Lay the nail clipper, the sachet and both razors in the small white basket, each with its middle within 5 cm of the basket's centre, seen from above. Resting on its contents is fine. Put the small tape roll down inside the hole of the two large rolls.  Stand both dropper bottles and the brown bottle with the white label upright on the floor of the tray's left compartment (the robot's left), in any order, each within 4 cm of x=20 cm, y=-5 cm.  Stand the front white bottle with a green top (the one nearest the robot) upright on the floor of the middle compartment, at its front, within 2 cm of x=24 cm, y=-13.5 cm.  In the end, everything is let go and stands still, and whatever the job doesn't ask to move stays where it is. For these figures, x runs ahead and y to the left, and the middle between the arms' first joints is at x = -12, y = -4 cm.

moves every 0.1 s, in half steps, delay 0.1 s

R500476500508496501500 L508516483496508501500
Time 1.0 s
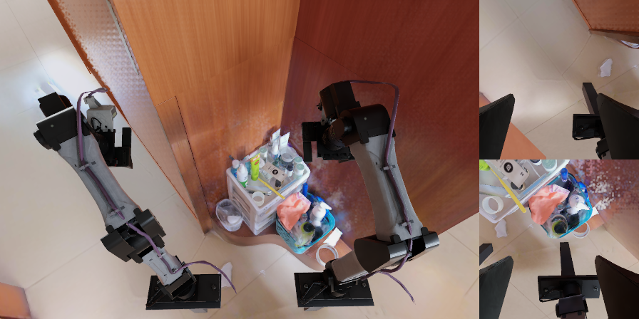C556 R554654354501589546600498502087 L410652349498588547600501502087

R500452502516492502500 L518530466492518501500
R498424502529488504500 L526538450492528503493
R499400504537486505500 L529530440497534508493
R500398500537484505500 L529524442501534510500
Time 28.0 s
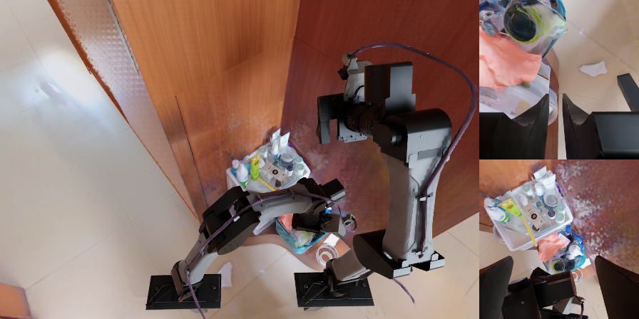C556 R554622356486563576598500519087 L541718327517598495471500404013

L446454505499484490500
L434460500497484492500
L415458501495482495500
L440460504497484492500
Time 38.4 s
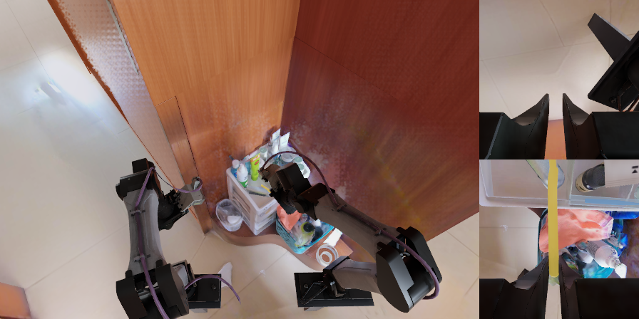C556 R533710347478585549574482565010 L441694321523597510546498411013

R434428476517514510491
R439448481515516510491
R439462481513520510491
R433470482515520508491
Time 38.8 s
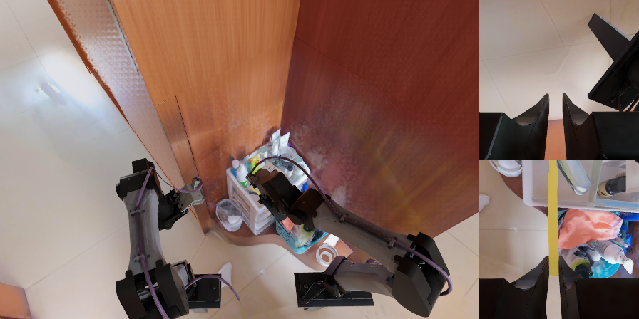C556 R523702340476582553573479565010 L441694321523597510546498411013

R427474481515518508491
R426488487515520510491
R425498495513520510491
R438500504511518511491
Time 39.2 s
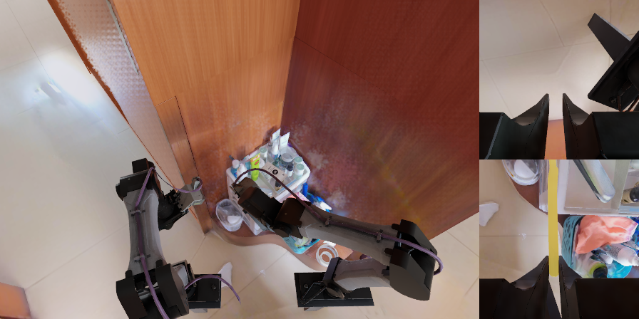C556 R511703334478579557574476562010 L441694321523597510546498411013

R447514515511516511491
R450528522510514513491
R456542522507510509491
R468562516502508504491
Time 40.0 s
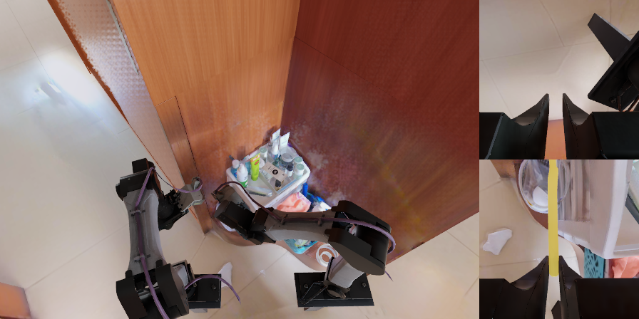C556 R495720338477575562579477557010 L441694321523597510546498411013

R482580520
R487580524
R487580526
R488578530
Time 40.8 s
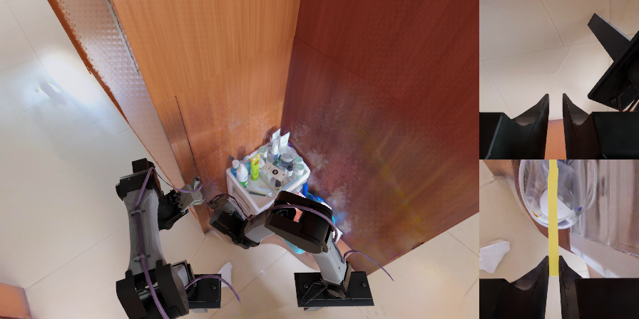C556 R490748343480576562579475556010 L441694321523597510546498411013

R479522523
R480516521
R482514518
R482514518
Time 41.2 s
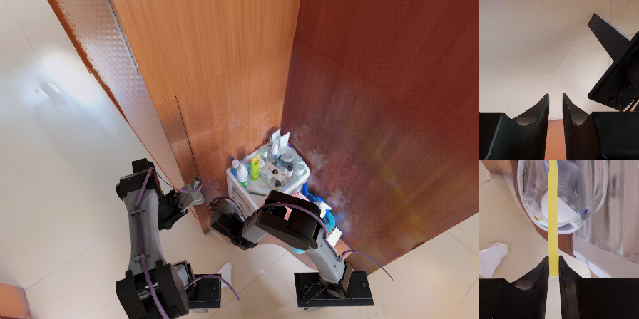C556 R490753344480576562579475556010 L441694321523597510546498411013

R484512516
R482510516
R482510518
R482510518
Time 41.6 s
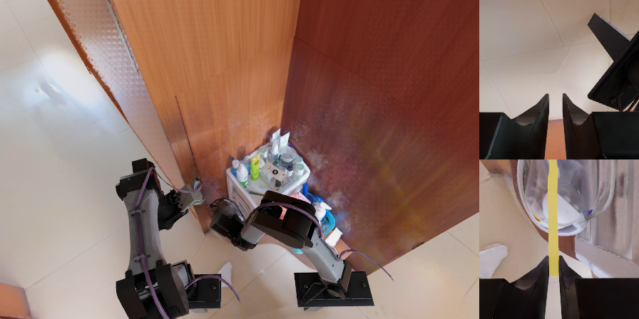C556 R489757345480576562579475556010 L441694321523597510546498411013

R484506516
R486502516
R484496516
R484496516
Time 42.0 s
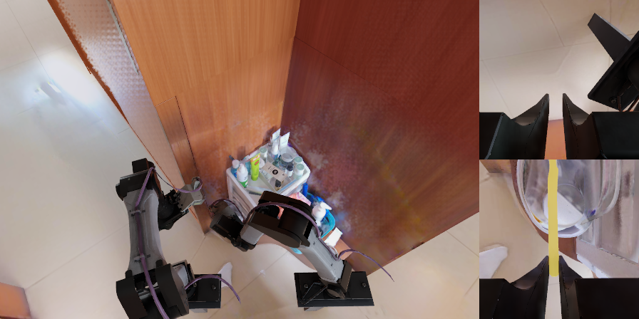C556 R489758345480576562579475556010 L441694321523597510546498411013

R484496516
R484496516
R484496516
R484494516
R484494516
R487496512
R491496509
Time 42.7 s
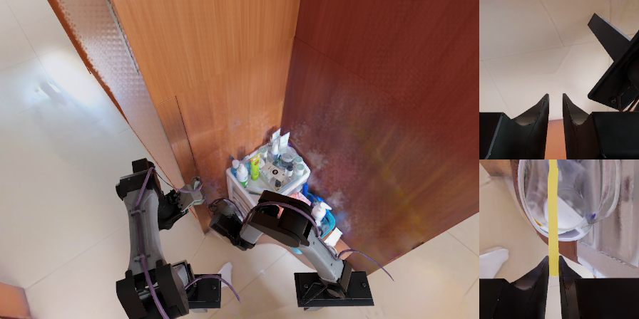C556 R489758346480575562579475556010 L441694321523597510546498411013

R491496509
R491498509
R491498509
R491498509
R491498509
R491498509
R493498507
R495498507
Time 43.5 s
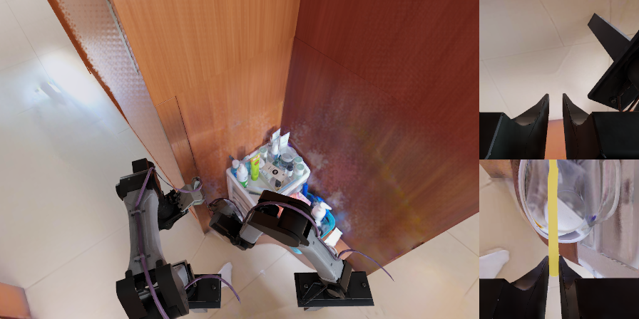C556 R488758346479575562580476556010 L441694321523597510546498411013

R495498505
R495498505
R495498505
R495498505
R495498505
R495498505
R497498504
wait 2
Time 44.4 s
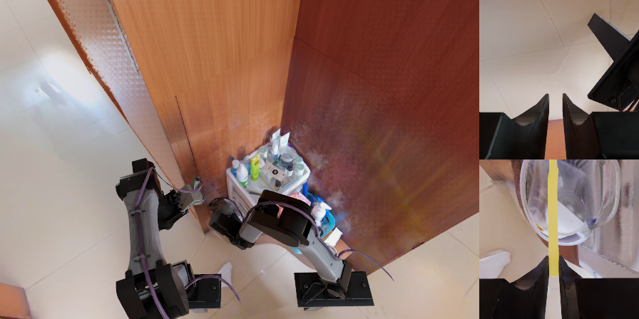C556 R487758347479575563580476555010 L441694321523597510546498411013

hold
R500510500
R502520498
R505528495
R507530495498498496491
R505520495
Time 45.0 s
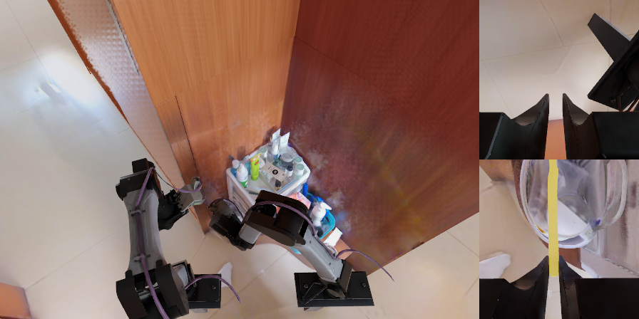C556 R487761347478575563580477555010 L441694321523597510546498411013

R504510498
R500500500500500500514
R498498500500500500512
R500498500500500500509
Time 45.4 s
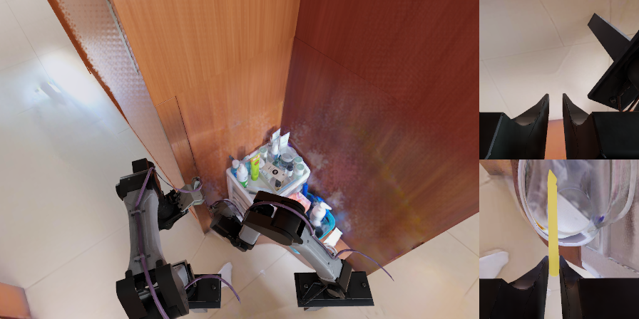C556 R488763346479576562579476556016 L441694321523597510546498411013

hold
hold
hold
R499474496
R499448494
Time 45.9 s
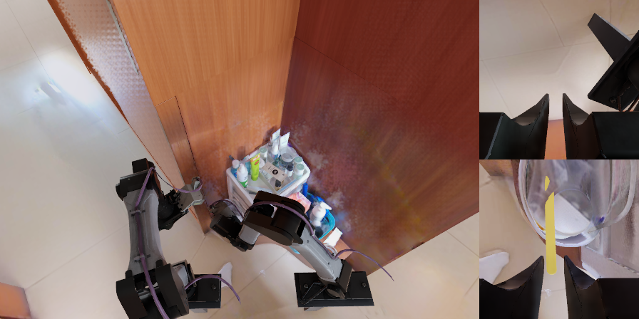C556 R488763346479576562579476556021 L441694321523597510546498411013

R497402494
R486358498505500509500
R486340498507500511500
R496344497505500509500
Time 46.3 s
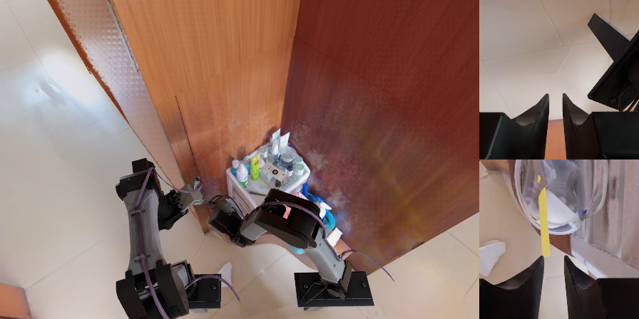C556 R490750345482577561578474557021 L441694321523597510546498411013

R507352495505502507500
R506348499505502509500
R510344503508500513500
R517344504508500513500
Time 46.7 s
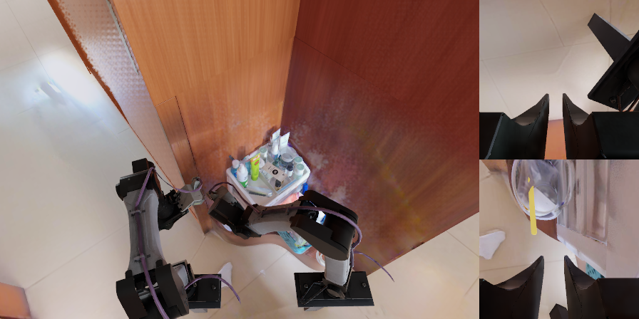C556 R493729344483578560578474557021 L441694321523597510546498411013

R532358512505498511500
R539372525505496511500
R547406538504490514511
R550432546502486512511
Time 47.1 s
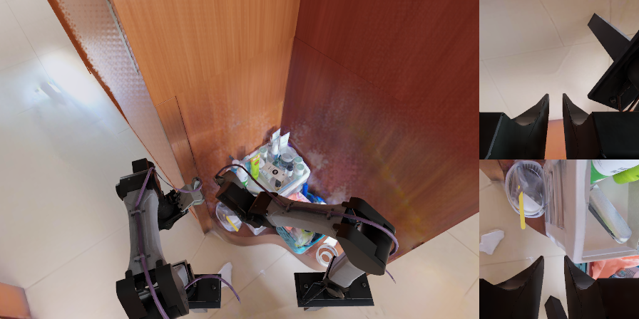C556 R499708346480576562580476555023 L441694321523597510546498411013

R550454544501482510506
R550470542499478508510
R549478540499474508509
R555486539499472506505
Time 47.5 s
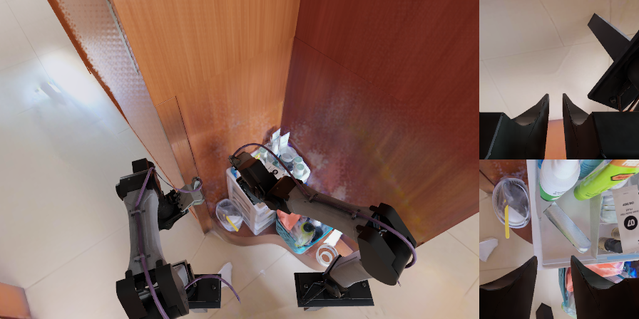C556 R509700358473574562580481557038 L441694321523597510546498411013

R534494518499476504500
R532498516497474504509
R537496524497474508509
R547490538497476510506
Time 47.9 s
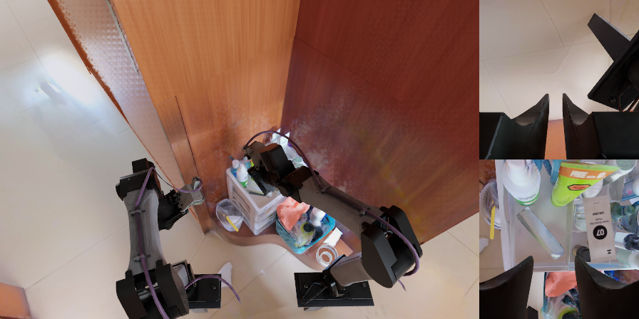C556 R517698365467573560576483563046 L441694321523597510546498411013

R536498542499476510506
R515504540501476510505
R501508538501478508500
R498504532501480506500
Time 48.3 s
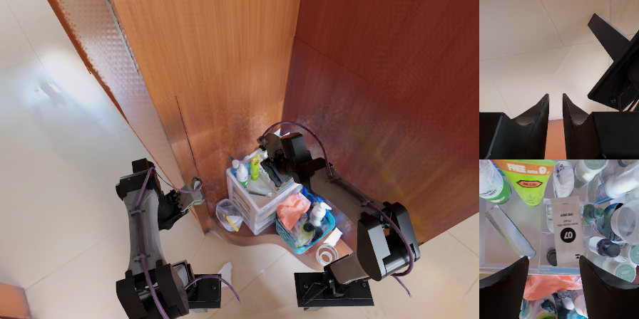C556 R526700373462573556573487567054 L441694321523597510546498411013

R493494521503486506500
R490496517505488505500
R488498516505492505500
R490504515501494504500
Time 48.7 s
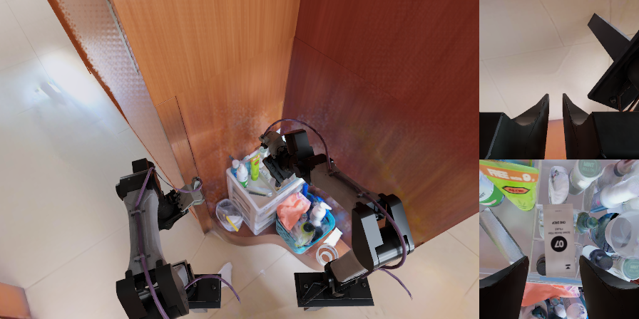C556 R526702377458572555570487571054 L441694321523597510546498411013

R492506513501496504500
R492502515501496504500
R492500515502496504500
R492502515502496504500
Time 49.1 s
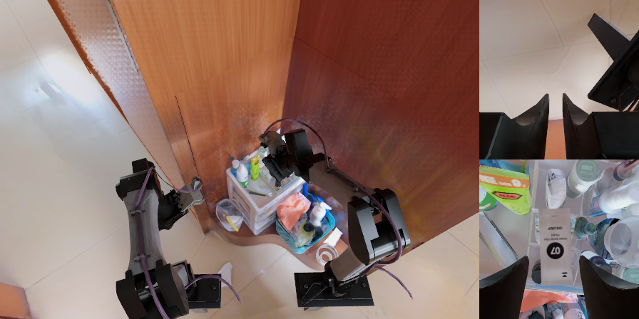C556 R526704380457573554569488571054 L441694321523597510546498411013

R491498511502496504500
R493494507
R493492505
R493490505
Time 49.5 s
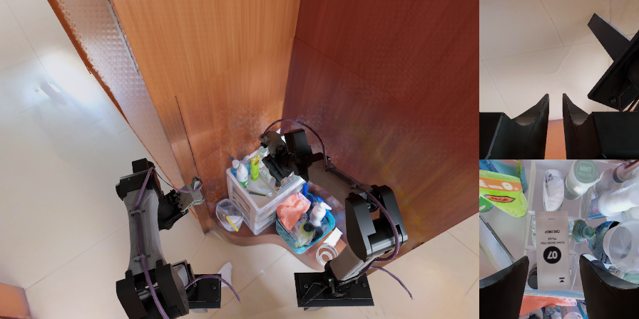C556 R526706381457573554569488571054 L441694321523597510546498411013

R492490503
R492490503
R492490503
R492490503
R492490503
R492490503
R494492503
R496496501
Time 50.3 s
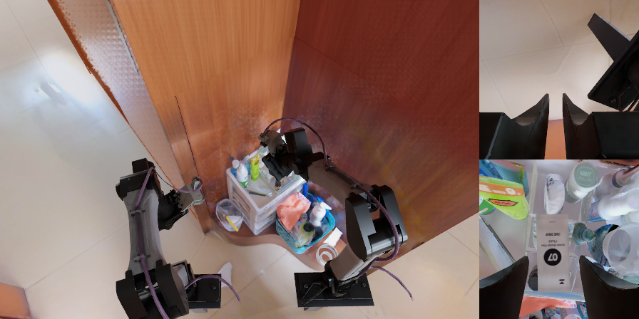C556 R526705381456572554568488572054 L441694321523597510546498411013

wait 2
R500510500496500501500
R500520500494500499500
R500528500494500499500
R502526500494500499500
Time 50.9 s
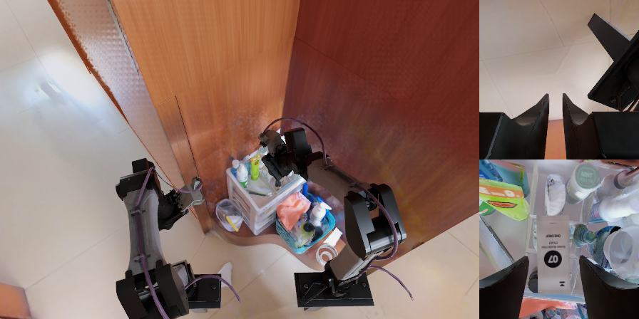C556 R525706381456572553568489572054 L441694321523597510546498411013

R502522500494500499500
R504524498494500497500
R502522498494500497500
R502520498
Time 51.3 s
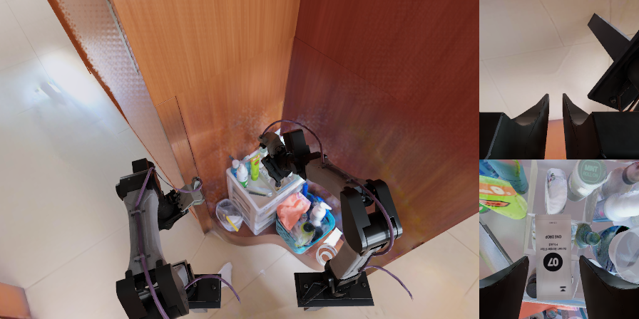C556 R526710382456574551568491573054 L441694321523597510546498411013

R502514500
R502508498
R502508498
R502506498
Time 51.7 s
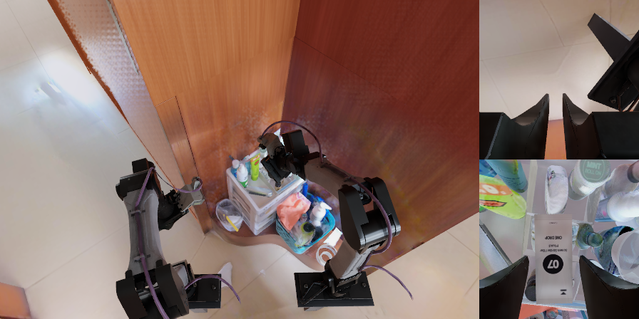C556 R525711382456575550568491573054 L441694321523597510546498411013

R501506496
R501506496
R501506496
R501506496
R502506498
R501506496
R501506496
R502506498
R502506498
R502506498
R501506496
R502506498
R504506498
R502506498
R502504498
R502504498
R502504498
R502504498
R502504498
R502504498
R502504498
R502504498
R502502498
R500500500
R500500500500500500460
R500500500500500500460
R500498500500500500463
R500498500500500500463
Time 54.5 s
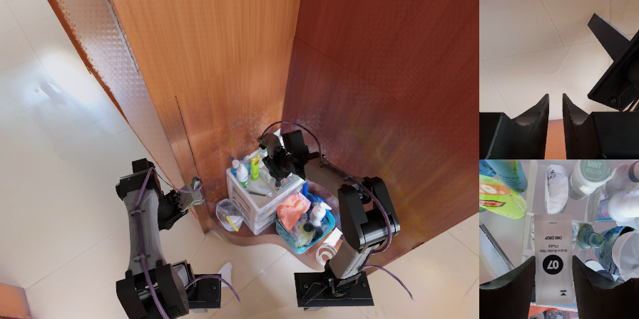C556 R525711382456575550568491573038 L441694321523597510546498411013

R500500500500500500463
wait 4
R503482496502500502490
R507466491504502501490
R512442468
R520418449506502501490
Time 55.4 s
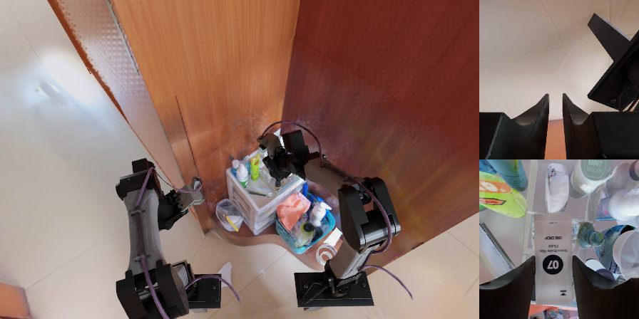C556 R526711381457576549568492573038 L441694321523597510546498411013

R502418437510504501490
R485442427510506499490
R481478430502508498490
R467504432498512496490
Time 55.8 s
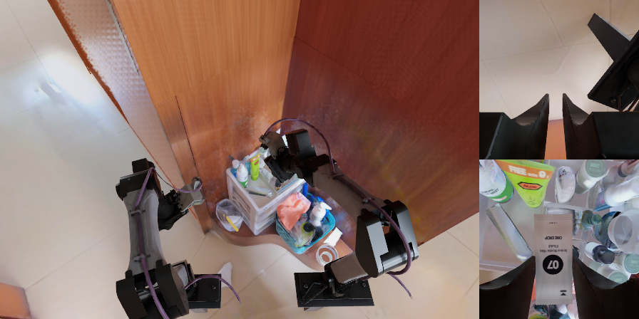C556 R525698373456572553568487573038 L441694321523597510546498411013

R458512439499518496490
R447512434504522498490
R470504455506522499490
R473500461506524499490
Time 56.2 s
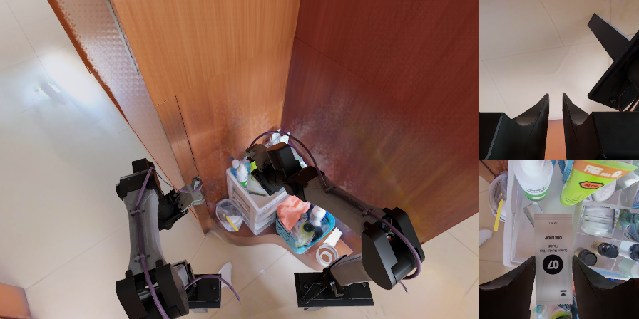C556 R515700362458573554568486572038 L441694321523597510546498411013

R466502458508526499490
R451504448510524499490
R469506460508522499490
R474512469508526499490
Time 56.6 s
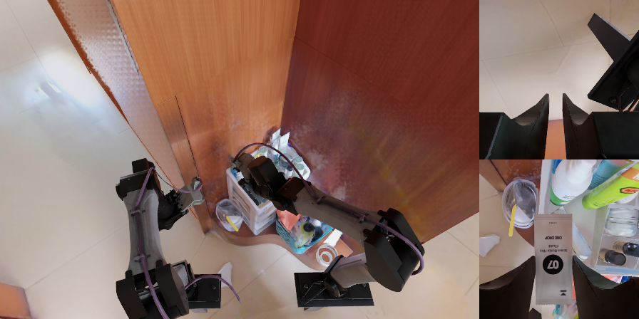C556 R506700355462572559571482568038 L441694321523597510546498411013

R465522466508526497490
R457530461508524497490
R457544477506522499490
R462550499508522501490
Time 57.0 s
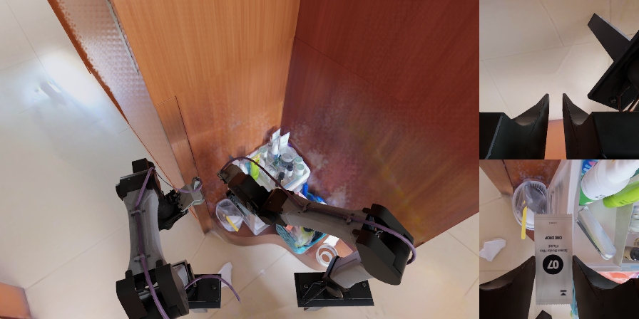C556 R497704349467570563574478563038 L441694321523597510546498411013

R470552506506520501490
R475560509504516499490
R476564515504512501490
R476574517502510500490
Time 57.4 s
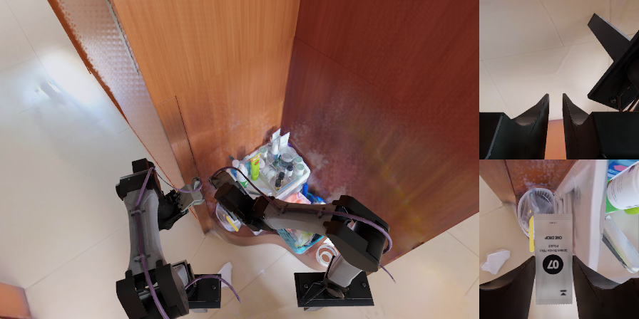C556 R490713350470568567578477558038 L441694321523597510546498411013

R489558507502506498490
R493558509499506496490
R488560516
R487578522
